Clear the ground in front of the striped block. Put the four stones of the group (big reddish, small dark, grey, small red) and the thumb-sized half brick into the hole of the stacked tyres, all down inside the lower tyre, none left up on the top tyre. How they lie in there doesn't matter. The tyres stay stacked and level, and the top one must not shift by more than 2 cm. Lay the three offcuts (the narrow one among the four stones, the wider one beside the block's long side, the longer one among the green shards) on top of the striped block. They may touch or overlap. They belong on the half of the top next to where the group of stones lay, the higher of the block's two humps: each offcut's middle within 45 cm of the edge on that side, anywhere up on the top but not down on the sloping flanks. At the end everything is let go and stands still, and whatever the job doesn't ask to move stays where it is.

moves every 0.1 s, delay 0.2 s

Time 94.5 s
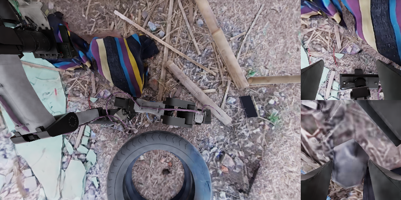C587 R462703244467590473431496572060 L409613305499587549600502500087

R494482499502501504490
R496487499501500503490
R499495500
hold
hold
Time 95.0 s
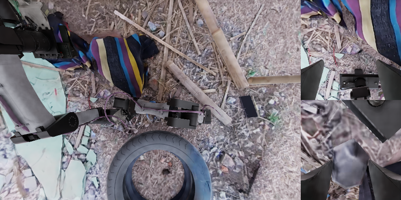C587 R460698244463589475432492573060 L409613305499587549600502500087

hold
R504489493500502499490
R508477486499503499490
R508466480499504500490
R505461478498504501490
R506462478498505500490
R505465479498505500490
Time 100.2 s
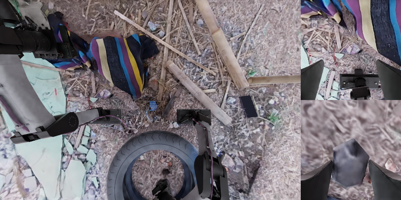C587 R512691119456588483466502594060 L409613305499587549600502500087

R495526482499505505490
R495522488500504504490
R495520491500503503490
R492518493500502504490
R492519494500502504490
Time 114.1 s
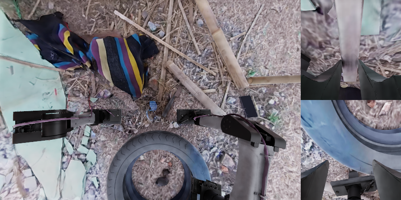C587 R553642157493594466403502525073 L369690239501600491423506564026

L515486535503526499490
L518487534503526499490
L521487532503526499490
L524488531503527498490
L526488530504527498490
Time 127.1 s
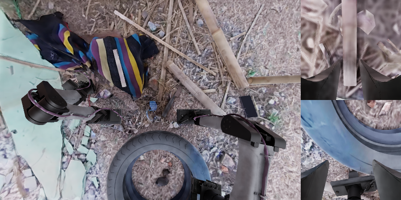C587 R553642157493594466403502525073 L388711288494581559599500511022

L500500500500500500485
L500500500500500500485
L497492501502500501490
L494485501503500502490
L493477495503500502490
L493472491502501503490
L494469492502502503490
L494467496502502503490
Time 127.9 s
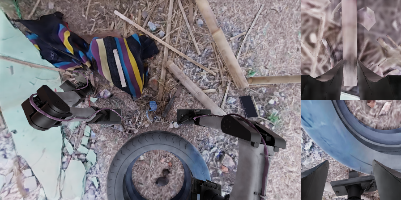C587 R553642157493594466403502525073 L388707285494581558599499513022

L492474502503502503490
L488480509505502505490
L489487510504502504490
L492490508503501503490
L492490508503501503490
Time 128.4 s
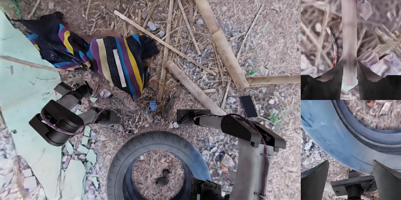C587 R553642157493594466403502525073 L388701282495582558599499511022

L492490507503500503490
L493491506502500502490
L495495504
L497498502
hold
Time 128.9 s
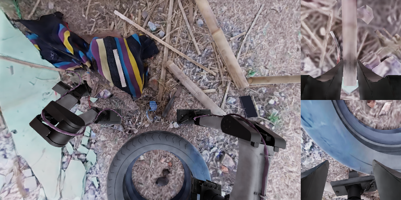C587 R553642157493594466403502525073 L386699284493580559599500511022

hold
hold
L502486498502495500490
L504471496504490499490
L503458497508485500490
L501456498509482499490
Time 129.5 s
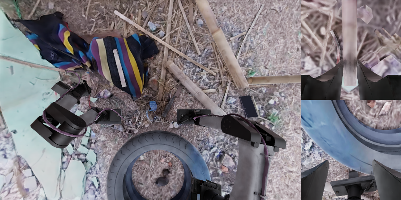C587 R553642157493594466403502525073 L388695283493580560599500513022

L504458500508482498490
L506460502506483498490
L512463507505486498490
L517466512504489498490
L521471515502491498490
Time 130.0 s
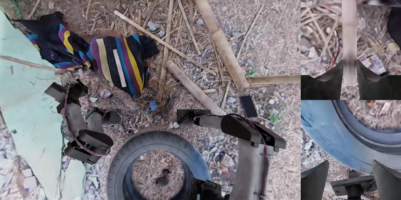C587 R553642157493594466403502525073 L391677283483573566596497528022

L522474516500492498490
L523478517499493499490
L523479518499493500490
L524483518499492500490
L525485518499492500490
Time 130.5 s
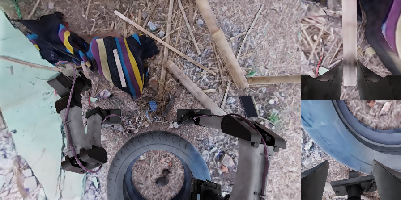C587 R553642157493594466403502525073 L405665291487571569597494524022

L525489516498492500490
L526490517498492501490
L527492518498492502490
L528494518498492503490
L528498517497492503490
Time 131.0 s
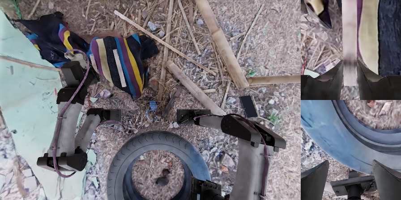C587 R553642157493594466403502525073 L420661298490574566598494521022

L528499518498492504490
L516500513500492503490
L511507510500492503490
L509511509501493504490
L513514511501495504490
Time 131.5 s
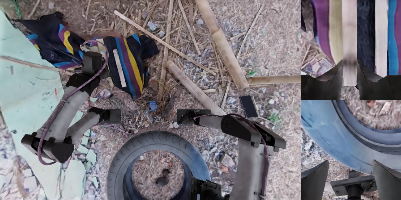C587 R553642157493594466403502525073 L432662303488578562597498522022

L507509508501495503490
L500510505502495503490
L498510504502495503490
L497514501501496503490
L496519497499497504490
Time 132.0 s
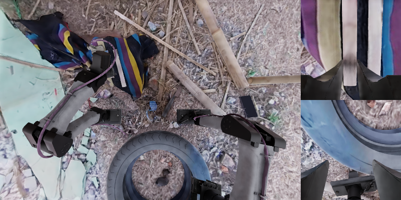C587 R553642157493594466403502525073 L436665307487577562597497523022

L495520495499497504490
L494521493498497504490
L494521493498497504490
L495521494498497504490
L495518494498497504490
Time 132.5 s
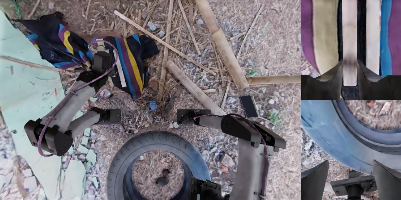C587 R553642157493594466403502525073 L437668307487576563597496524022

L494515493498497504490
L495513493498497504490
L495512494498497504490
L495511494498497504490
L495511494498497504490
L495509495499497503490
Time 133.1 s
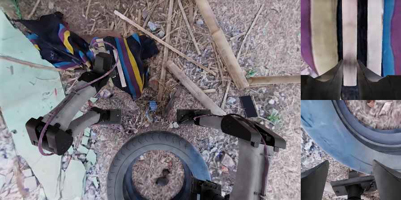C587 R553642157493594466403502525073 L437671307487577562597498524022

L496505497500498502490
L498502499
hold
hold
hold
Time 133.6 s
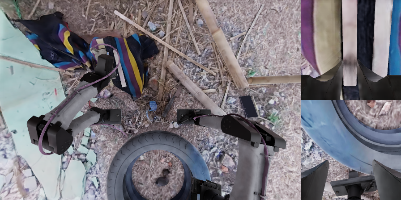C587 R553642157493594466403502525073 L435673306483577562596500526022

hold
L501500500500500500514
L500500500500500500514
L500500500500500500511
hold
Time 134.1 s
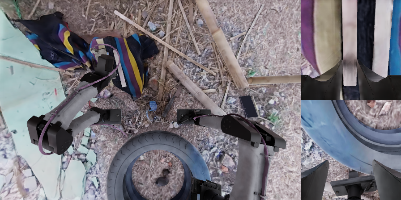C587 R553642157493594466403502525073 L436673306483577562597501526034

hold
hold
L500486500501500500500
L500472501503501500500
L505462496502501499500
L511454494503502498500
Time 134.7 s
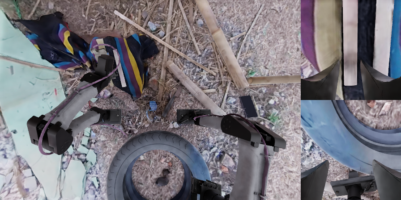C587 R553642157493594466403502525073 L435672304482578559596503526034

L518463487502503497500
L521476480500502497500
L523488475498502497500
L523492474498501496500
L523491473499501495500
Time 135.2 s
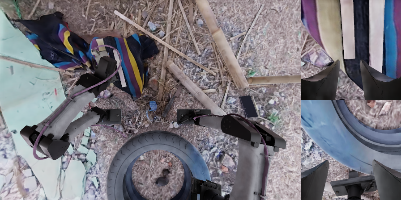C587 R553642157493594466403502525073 L440665294484582555598506519034

L523490472499501495500
L523490471498501495500
L523490470498501495500
L524490471498501494500
L525489472499500493500
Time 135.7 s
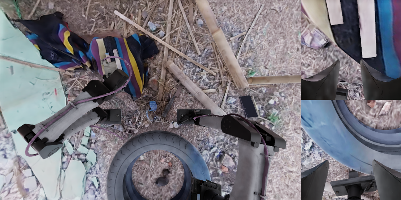C587 R553642157493594466403502525073 L447667278487587548599509511034

L526492471498500493500
L527494470498500493500
L527498470497500493500
L527502469496500494500
L527506468495500494500
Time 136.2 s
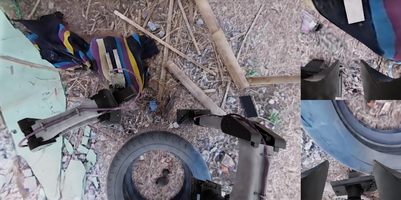C587 R553642157493594466403502525073 L455668264492589545600507503034

L526509466494500495500
L524512466493500496500
L524515466493500497500
L524517466493499497500
L523518465493500497500
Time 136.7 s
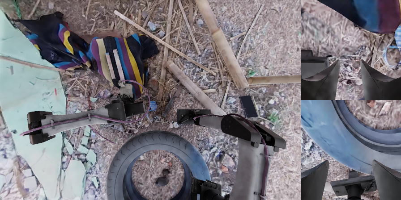C587 R553642157493594466403502525073 L465673251497591541600505496034

L522518465493499498500
L520517464493500498500
L520517464494499499500
L521515463494500498500
L516508474495498498500
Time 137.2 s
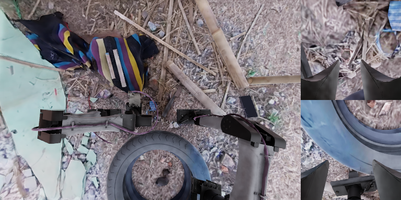C587 R553642157493594466403502525073 L472681238500593536600504491034

L518507477495498496500
L520508479495498496500
L518510478495499497500
L513505484496499498500
L512504488496499498500
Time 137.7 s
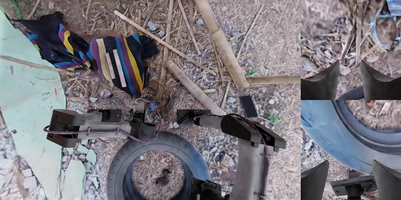C587 R553642157493594466403502525073 L476688230500594534600503491034

L511506491497499498500
L509507492497500498500
L506507492497500499500
L502507494
L499509494497500502500
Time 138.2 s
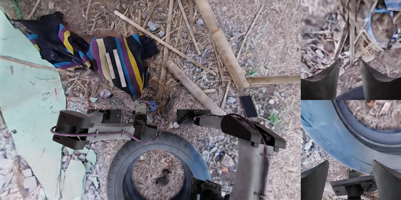C587 R553642157493594466403502525073 L480691228504594533600499491034

L498510494497500502500
L497510494498500502500
L496507495
L496504496
L498502497
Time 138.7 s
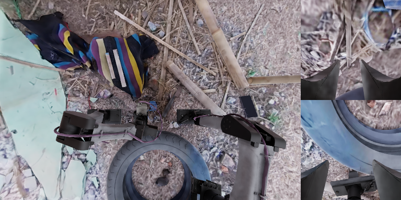C587 R553642157493594466403502525073 L480694227503594533600500491034

L498502497
L498502497
L499501497
L499501498
hold
